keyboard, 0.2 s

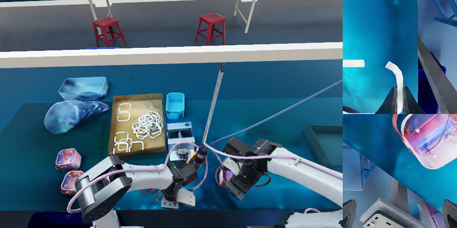R 245 714 274, 1 100 0, 76 0 65, 89. L -31 821 253, -5 100 -2, -10 -3 -99, 5. Camera 854, -2 73 68, 100 3 0

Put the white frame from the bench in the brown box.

L> a1 f1 x4
